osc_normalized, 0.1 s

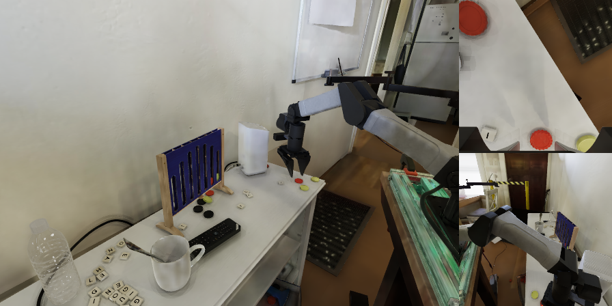R 368 -320 32, 3 -3 -100, -79 -61 -1, 44. Camera 318 567 504, 32 -85 -41, -94 -35 0

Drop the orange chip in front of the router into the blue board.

[-0.001, 0.003, -0.006, 0.000, 0.000, 0.000, -0.21]
